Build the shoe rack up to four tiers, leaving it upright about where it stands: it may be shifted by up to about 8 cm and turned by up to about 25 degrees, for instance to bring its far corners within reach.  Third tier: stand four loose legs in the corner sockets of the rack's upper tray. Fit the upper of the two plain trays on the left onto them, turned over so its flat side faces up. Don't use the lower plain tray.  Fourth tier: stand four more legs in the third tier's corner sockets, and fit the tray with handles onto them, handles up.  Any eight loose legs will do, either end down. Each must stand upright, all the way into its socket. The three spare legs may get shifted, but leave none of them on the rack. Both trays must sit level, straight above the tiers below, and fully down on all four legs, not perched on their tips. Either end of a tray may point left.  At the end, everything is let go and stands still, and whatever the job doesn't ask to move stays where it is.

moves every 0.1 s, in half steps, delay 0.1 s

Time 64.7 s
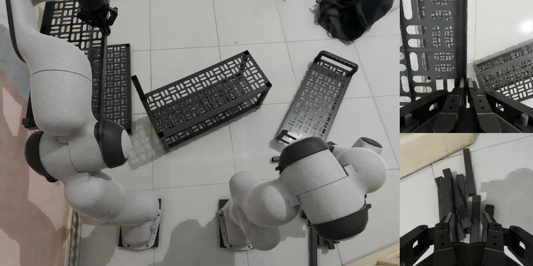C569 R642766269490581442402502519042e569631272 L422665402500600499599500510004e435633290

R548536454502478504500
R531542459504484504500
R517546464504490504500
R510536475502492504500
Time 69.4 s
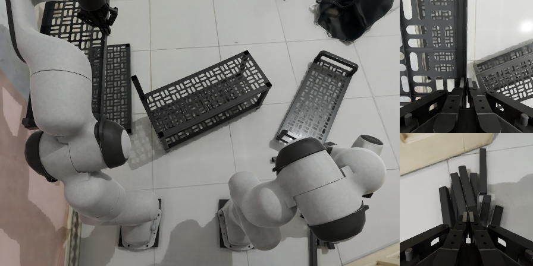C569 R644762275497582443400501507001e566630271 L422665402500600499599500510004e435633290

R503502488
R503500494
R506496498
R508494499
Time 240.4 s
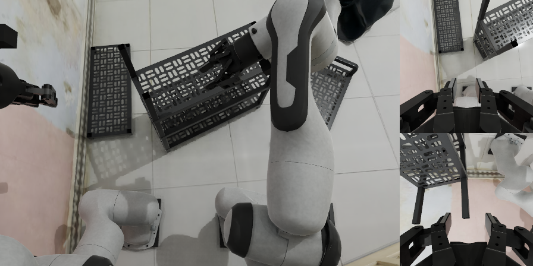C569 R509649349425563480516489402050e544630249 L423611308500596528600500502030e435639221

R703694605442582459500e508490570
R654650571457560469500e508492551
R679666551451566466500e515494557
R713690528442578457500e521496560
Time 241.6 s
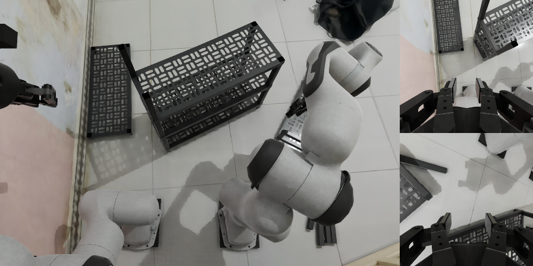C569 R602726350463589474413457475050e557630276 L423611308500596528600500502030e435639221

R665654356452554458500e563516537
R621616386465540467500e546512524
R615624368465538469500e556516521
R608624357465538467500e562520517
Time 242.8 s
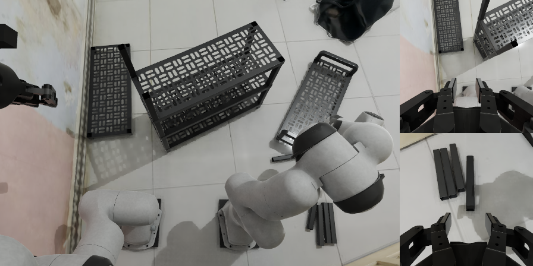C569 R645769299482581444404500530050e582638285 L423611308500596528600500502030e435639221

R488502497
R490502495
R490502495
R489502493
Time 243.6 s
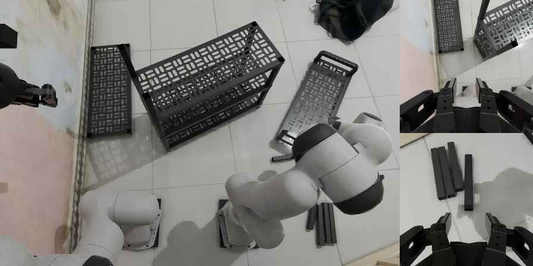C569 R643770299483582445405500530050e581637284 L423611308500596528600500502030e435639221

hold
hold
hold
hold
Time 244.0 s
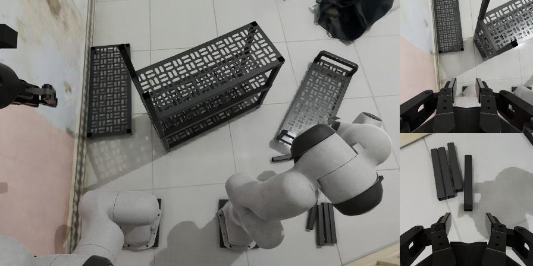C569 R643769299483582445404500530050e580637283 L423611308500596528600500502030e435639221

hold
R495528484
R489552469
R485566459
R484574453
R488570455
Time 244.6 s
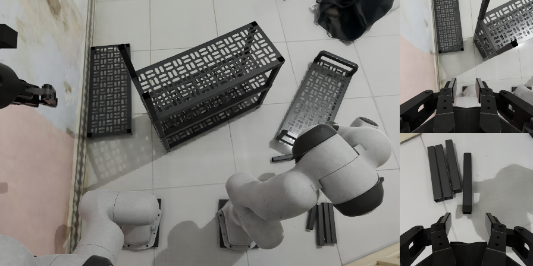C569 R641776295483582446404500529050e582638283 L423611308500596528600500502030e435639221

R493562460
R498546472
R500538478
R502532482
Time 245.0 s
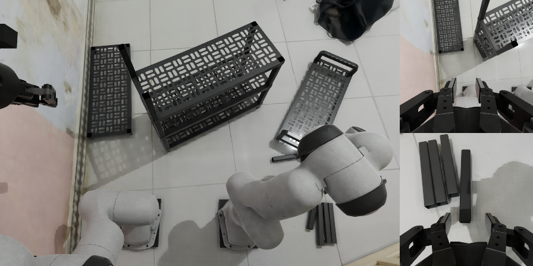C569 R639784290483582446404499530050e585639283 L423611308500596528600500502030e435639221

R502530482
R502528482
R503526484
R503524484
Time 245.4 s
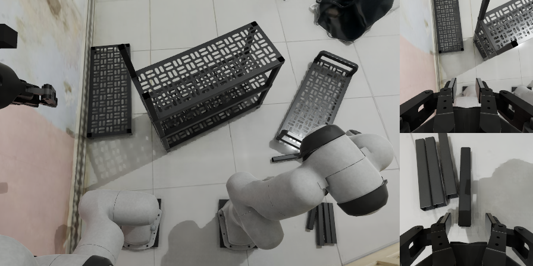C569 R638787288483582446404500530050e586640284 L423611308500596528600500502030e435639221

R505524484
R505524484
R505520486
R505516490
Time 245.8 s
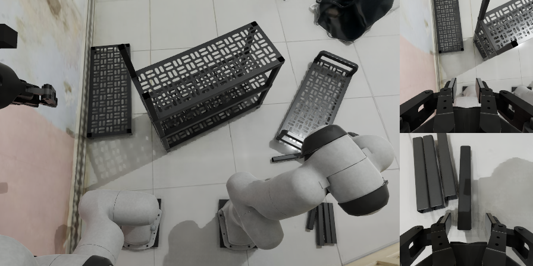C569 R637789287483582446404500530050e587641284 L423611308500596528600500502030e435639221

R505512494
R508510495
R508510495
R508508495498500500460
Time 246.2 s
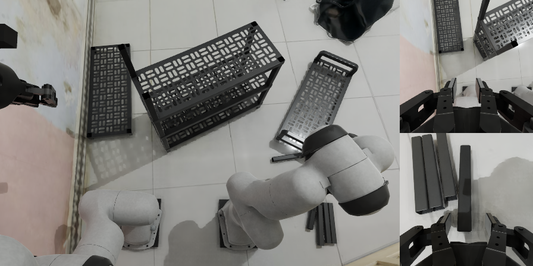C569 R638789286483582446404500530050e588641284 L423611308500596528600500502030e435639221

R506506498498500500460
R506504501498500500460
R506500503498498500462
R504500506498498500470
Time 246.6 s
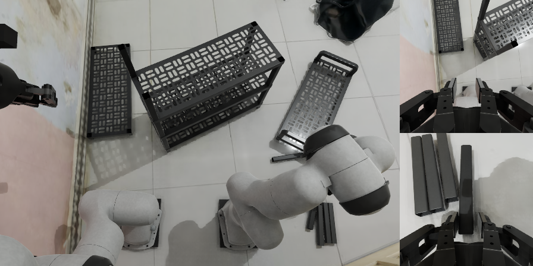C569 R638790285483582445405500530021e589642284 L423611308500596528600500502030e435639221

R502498504500500500479
R500498500500500500479
R500498498500500500479
hold
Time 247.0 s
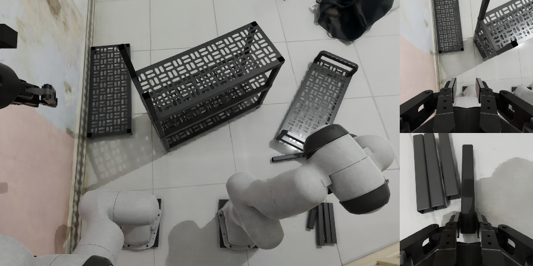C569 R639790286483582445404500529021e588641284 L423611308500596528600500502030e435639221

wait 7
R498476498
R498454498
R496414504
R495378512504498500490
R489356539514494499490
R483348564522490498490
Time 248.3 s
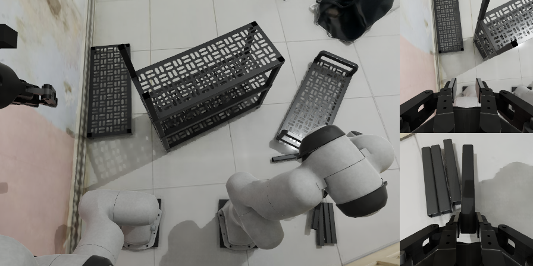C569 R641779287485582445404501529021e581637281 L423611308500596528600500502030e435639221

R474348578526486498490
R467352581528486498490
R463358581530484498490
R460364580532484497490
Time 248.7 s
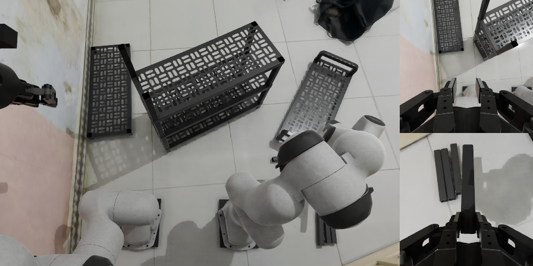C569 R640758300490589455403501523021e566631275 L423611308500596528600500502030e435639221

R460368580532482497490
R460370580532482497490
R461370584532482499490
R461370588534482499490
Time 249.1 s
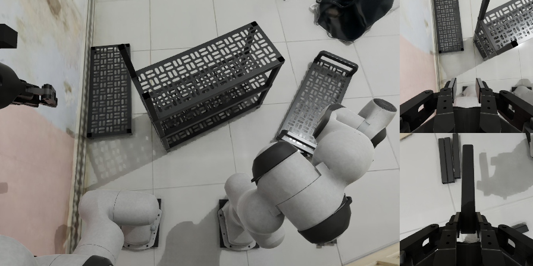C569 R637739313497595469401502516021e552628268 L423611308500596528600500502030e435639221

R461372592534482501490
R462374594534480501490
R460376596532480501490
R460378598532480503490
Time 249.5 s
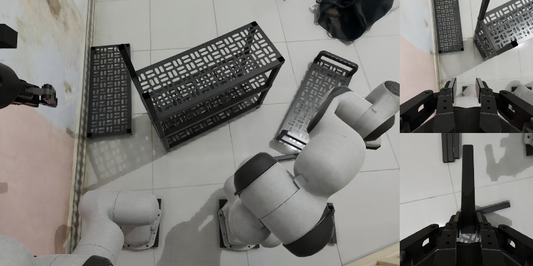C569 R633721327500599485400501508021e544628262 L423611308500596528600500502030e435639221

R456382600532480503490
R456384602532480503490
R454388604533480505490
R453390606533480505490
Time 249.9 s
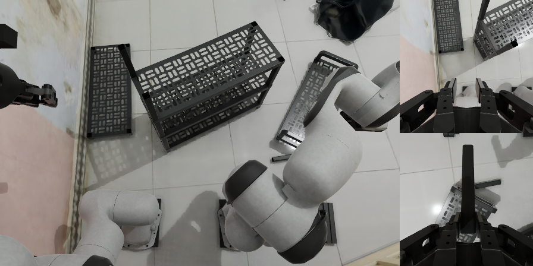C569 R628704342501600501400501499021e541629259 L423611308500596528600500502030e435639221

R451392606533480505490
R449394609533480505490
R445398611533480507490
R443400613531480507490
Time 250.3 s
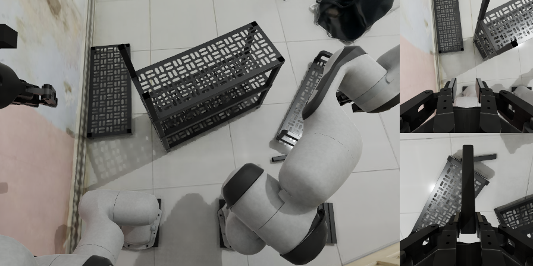C569 R621688359499598518400501491021e540629259 L423611308500596528600500502030e435639221

R441406615531480507490
R442410619531480509490
R447424611529480510490
R454434600525482508490
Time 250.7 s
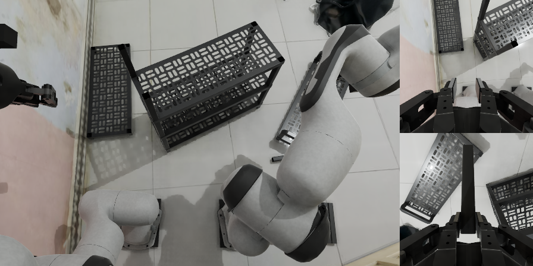C569 R612675374494594533401500483021e542629259 L423611308500596528600500502030e434639221

R462444594523484506490
R476460570518488504490
R474462570518488504490
R468458575520488504490
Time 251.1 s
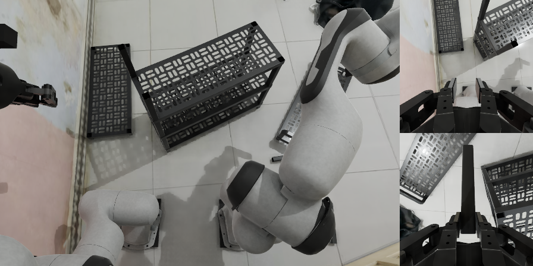C569 R606668384490591540402499478021e544628262 L423611308500596528600500502030e434639221

R461452584523488506490
R470462569518490504490
R466462569518490504490
R462460573520488504490
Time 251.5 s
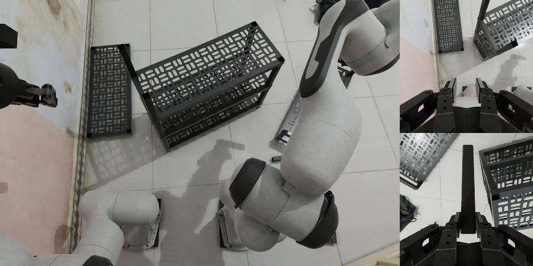C569 R601663393486587547403499474021e545628264 L423611308500596528600500502030e434639221

R455456582523488506490
R465464567518490504490
R461466567518490504490
R458464572519488506490
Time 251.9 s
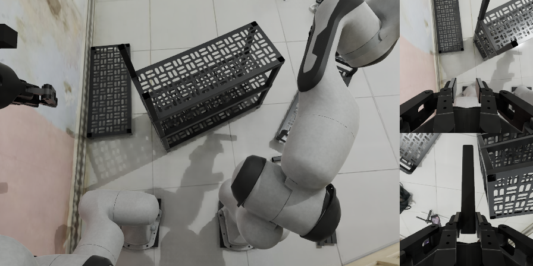C569 R594658402482583553405499470021e547628266 L423611308500596528600500502030e434639221

R450460580523488508490
R461468565519490506490
R459468568518490504490
R456466570519488506490
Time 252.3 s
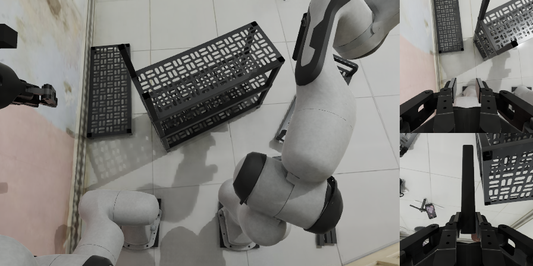C569 R587654410477578558406498466021e548628269 L423611308500596528600500502030e434639221

R446462579523488506490
R459468564519490506490
R455472564517490507490
R449472566519490506490
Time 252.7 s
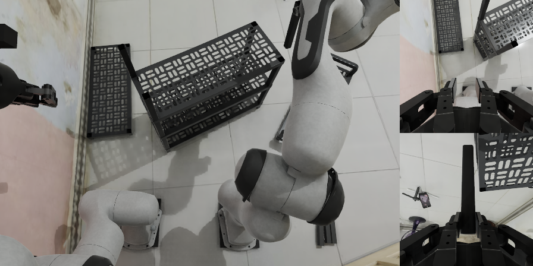C569 R580650419473573562408498461021e549628272 L423611308500596528600500502030e434639221

R440468575521490506490
R453474562516492505490
R449476562517492507490
R447474565517492507490
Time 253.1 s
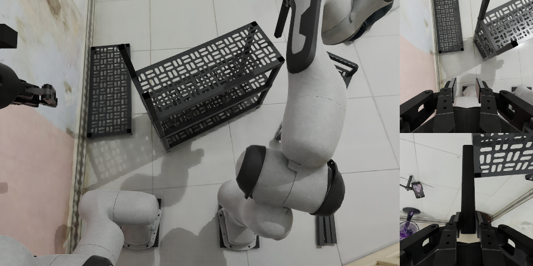C569 R571648426468568566409499458021e550629275 L423611308500596528600500502030e434639221

R438472571519492508490
R451476558517492507490
R449484560517492507490
R451490560517492507490
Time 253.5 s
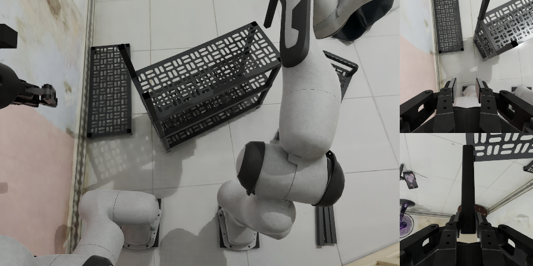C569 R562646434464563569411499455021e551629279 L423611308500596528600500502030e434639221

R456492556515494507490
R470510545512496505490
R485520531510496503490
R496526520508498503490
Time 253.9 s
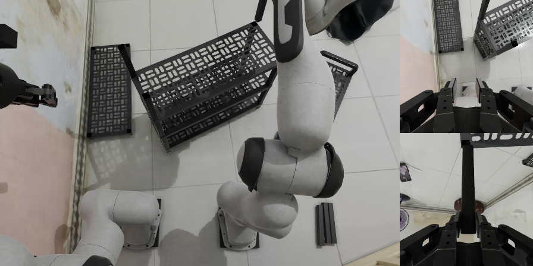C569 R556647440461560570412499453021e551630282 L423611308500596528600500502030e434639221

R501528514506498501490
R501524508506500501490
R499520506506500501490
R498516504506500501490
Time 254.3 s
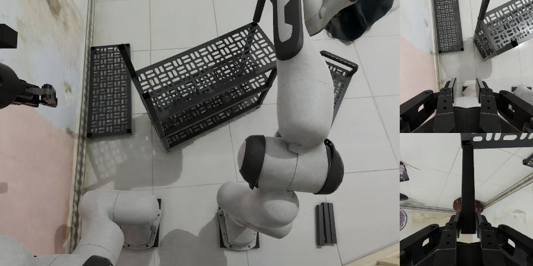C569 R556651441460559570412498452021e552630283 L423611308500596528600500502030e434639221

R498518504506500501490
R500518502506500500490
R500520502
R500514502
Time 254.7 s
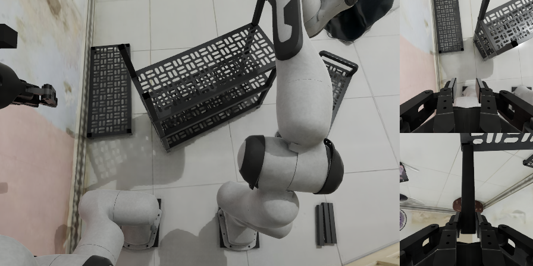C569 R556654441460559570412498452021e552630283 L423611308500596528600500502030e434639221

R498508502
R500502502506500501490
R500500502506500501490
hold
